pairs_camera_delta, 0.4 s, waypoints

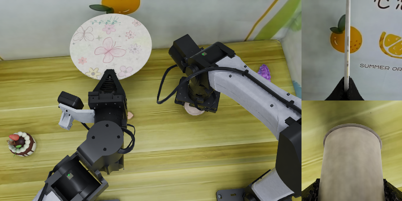R 124 9 806, 4 34 94, 96 23 -12, 62. L -85 -54 606, -5 -90 44, 0 -44 -90, 3. Camera 834, 0 -36 -93

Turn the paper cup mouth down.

R: position x=-4 y=+14 z=+3 rotation rx=-21.7 ry=-7.1 rz=+1.0 grip=-1 | L: position x=+0 y=+0 z=+0 grip=-3
